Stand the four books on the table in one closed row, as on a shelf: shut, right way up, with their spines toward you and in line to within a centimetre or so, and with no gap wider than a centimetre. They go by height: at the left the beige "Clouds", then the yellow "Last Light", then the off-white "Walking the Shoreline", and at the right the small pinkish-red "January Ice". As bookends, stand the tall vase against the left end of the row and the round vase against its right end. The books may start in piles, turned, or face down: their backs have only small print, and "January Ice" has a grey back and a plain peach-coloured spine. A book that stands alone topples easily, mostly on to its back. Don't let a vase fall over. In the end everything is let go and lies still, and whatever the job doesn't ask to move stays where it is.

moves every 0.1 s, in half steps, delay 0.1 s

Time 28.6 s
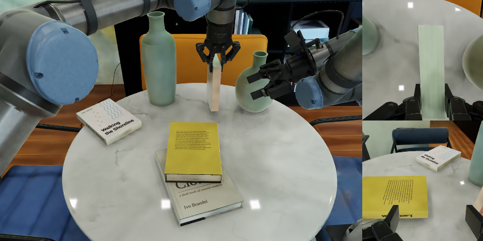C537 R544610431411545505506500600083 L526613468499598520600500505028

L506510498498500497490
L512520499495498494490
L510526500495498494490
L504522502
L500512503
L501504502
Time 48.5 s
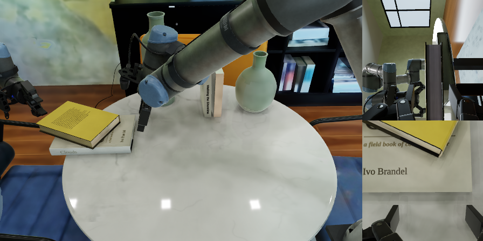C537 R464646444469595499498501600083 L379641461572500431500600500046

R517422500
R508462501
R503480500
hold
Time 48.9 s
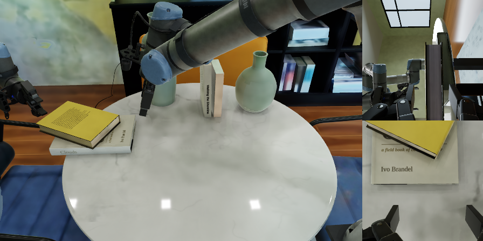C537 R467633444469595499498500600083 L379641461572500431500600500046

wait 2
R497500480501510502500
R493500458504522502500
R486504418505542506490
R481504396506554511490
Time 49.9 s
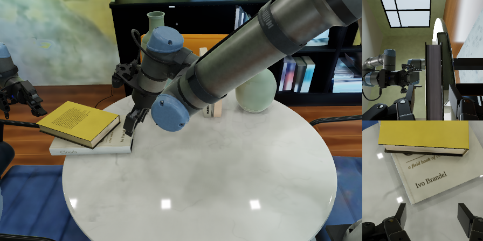C537 R461637422462591517540500592066 L379641461572500431500600500046

R427546536
R422524536
R434506532
R448506524
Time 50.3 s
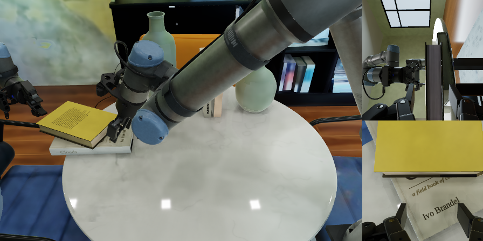C537 R448643426462591518543500590066 L379641461572500431500600500046

R475504514
R489504506
R503504500
R502504499
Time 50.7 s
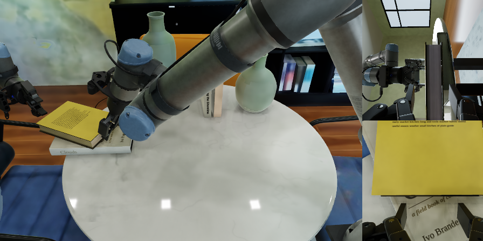C537 R443643428462591518543500590066 L379641461572500431500600500046

R502504499
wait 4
R490504503
R479508506
R467506513
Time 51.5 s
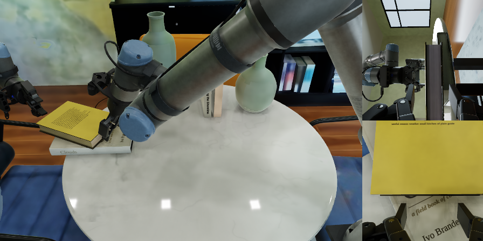C537 R443644428462591518543500590066 L379641461572500431500600500046

R462502516
R462500516
R465500517
R495478504
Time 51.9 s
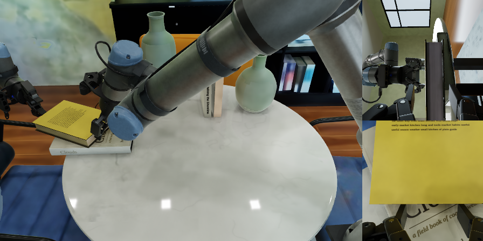C537 R436645431462591518543500590066 L379641461572500431500600500046

R521458491
R538416484
R529390485
R520394490
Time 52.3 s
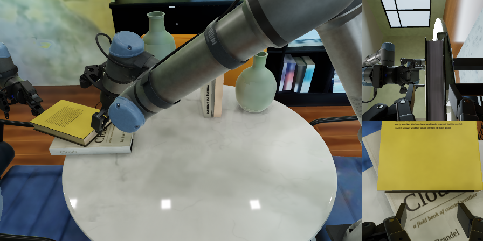C537 R439636430463591518543500590066 L379641461572500431500600500046

R516420491
R506458495
R500478497
R497494500
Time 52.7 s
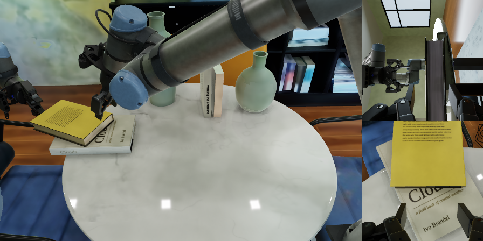C537 R442624428463591518543500590066 L379641461572500431500600500046

R499496498
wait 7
L517506502
L534512505
L547512492
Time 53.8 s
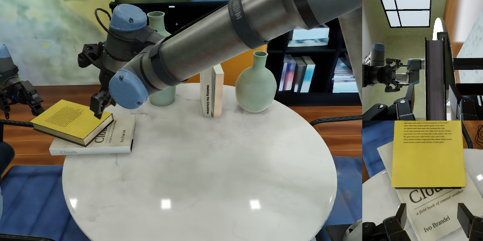C537 R442624428462591518543500590066 L380641461572500431500600500046

L546508478
L543500465
L541496464
L537496467
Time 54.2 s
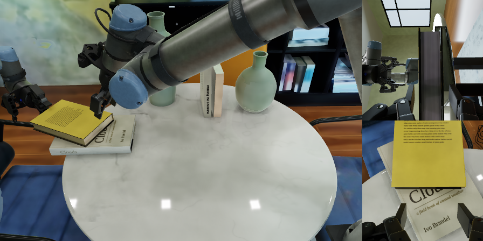C537 R442624428462591518543500590066 L388643457572500431500600499046

L533496470
L521496484
L510496493
hold
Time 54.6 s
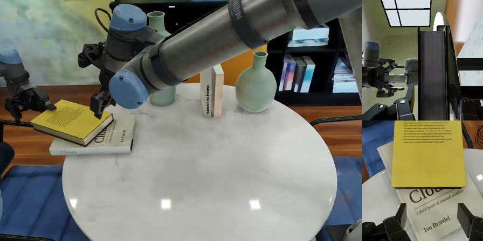C537 R442624428462591518543500590066 L392643452572500431500600499046

hold
hold
L502498499498500501460
L500498500498500501460
L500498500498500501460
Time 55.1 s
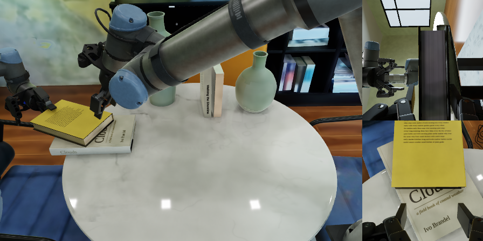C537 R442624428462591518543500590066 L393643452572500431500600499039

L500498500500500500466
L500500500500500500466
L500500500500500500466
hold
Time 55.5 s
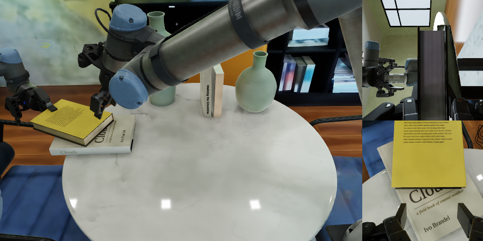C537 R442624428462591518543500590066 L393643452572500431499600499034

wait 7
R526494498499500506500 L500478500
R551488494498498511500 L500456500
R594476489496498521500 L516418498506510511490
R618470486497496525500 L534400495514522522490
R642466485499496531500 L560390492525542536490
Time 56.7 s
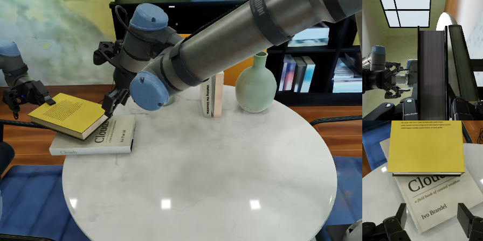C537 R452621427455588516542504591066 L394634452570503429496600501034

R644466484503494533500 L570396492533552543490
R648464483505494534500 L582404493538558544490
R648464483507494532500 L581406491541558541490
R648464483511494532500 L585412493544560535490
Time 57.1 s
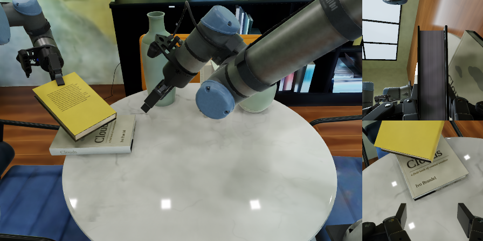C537 R478615423438577515537511592066 L407616451540534415475594525034

R646464484514494532500 L584416494547562532490
R646464484517494530500 L588424496548562524490
R648464486519494528500 L588428496549564521490
R641466484521494527500 L590434497548564514490
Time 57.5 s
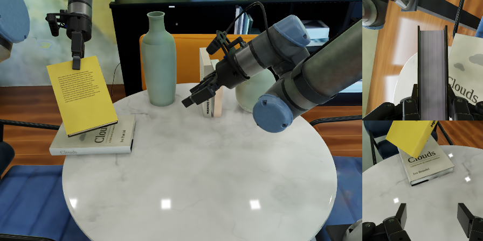C537 R505609420424562519531509595066 L422601450498562421476576560034

R636468484522494526500 L593438497550566510490
R602476488519496518500 L596448497550568503490
R575482493515496514500 L598454496547568499490
R535490496508498507500 L600466497544570495490
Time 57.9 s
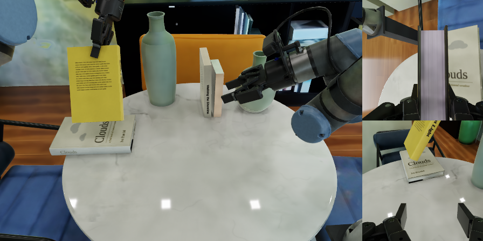C537 R527604417415548523527502596066 L439591449468581451503552585034

R517496500 L603470497540570490490
L606482497536574485490
L608488496535574483490
L612502495530576480490
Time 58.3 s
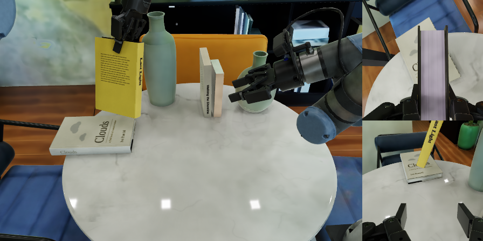C537 R530603417414545523526500596066 L458587449460591490545529585034

L614508494525576481490
L615522496519578478490
L616532495517578480490
L621548494510580480490
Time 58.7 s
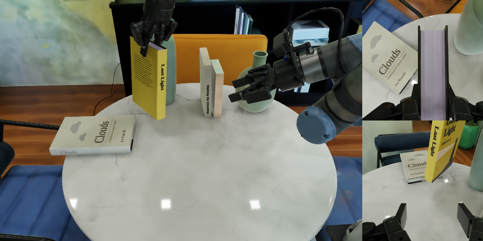C537 R530603417414545523526500596066 L478589448475595520582510556034

L622556493508580481490
L612562508505568486490
L600568522503556490490
L570550540500530497490
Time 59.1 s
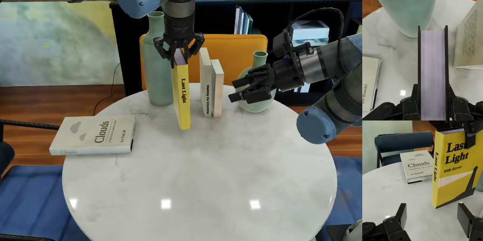C537 R530603417414545523526500596066 L499599448498595531599498514034

L547532545500514497490
L520512533
L506508515
hold
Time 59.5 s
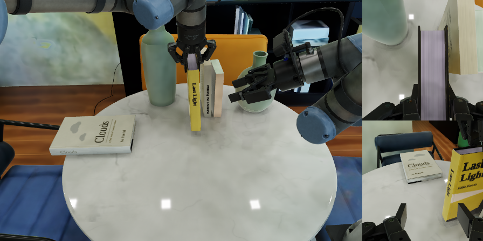C537 R530603417414545523526500596066 L507605454502595531600497504034

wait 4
L513506500501496502490
L524510499502494503490
L524516499502494503490
L512520499
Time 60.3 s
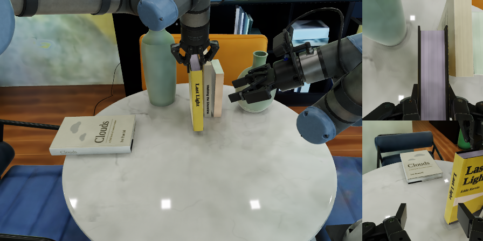C537 R530603417414545523526500596066 L509606454500595532600497507034

L503514500
L502508499
hold
hold
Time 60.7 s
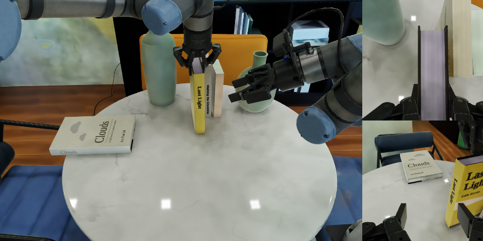C537 R530603417414545523526500596066 L510608454500595532600498507034

hold
L500500497498500501515
L499500498498500501515
L500500500500500500515
L500502500500500500510
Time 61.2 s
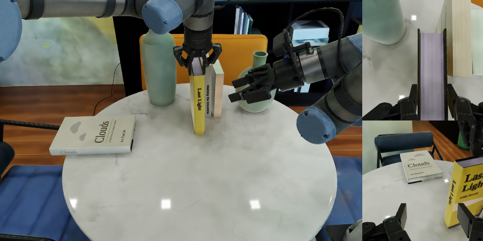C537 R530603417414545523526500596066 L510608454499595532600498507043

hold
hold
hold
hold
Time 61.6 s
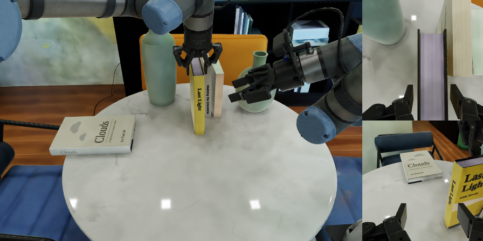C537 R530603417414545523526500596066 L510608454499595532600498507049

R495508504491510494500 L500478493
R492516506479518489500 L501454484
R484530509466534478489 L494424479498502501500
R481538512461544475489 L489410478497502502500
R474542515460556470480 L444412499483510508500
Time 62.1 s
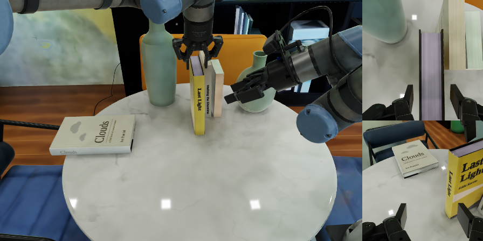C537 R528606418422556527540511591061 L510600452499595531600499507049

R475544519464560469490 L406420521471514512500
R473548521473564468481 L371430535460520510500
R473550521483568468489 L368434527459520509500
R470554520498570471479 L364442516455520504500
